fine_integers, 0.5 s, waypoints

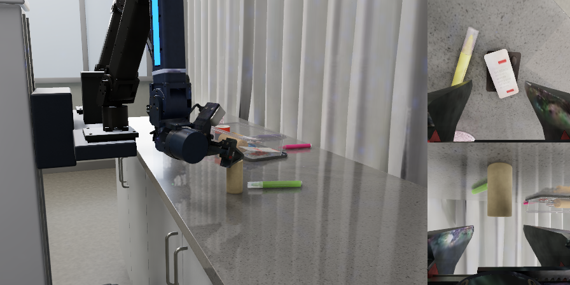R 230 -413 95, 89 33 -31, -35 94 -1, 74. L 243 256 45, -2 1 -100, -57 82 2, 73. Camera -118 -1252 311, 34 92 -20, 94 -35 0
22984,-41312,9522,-3373,18657,2366,7432,24335,25578,4459,9291,-29854,-277,7340

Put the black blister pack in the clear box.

22976,-41312,9511,-3373,18656,2370,7376,23812,26137,3509,8314,-30145,-46,7438
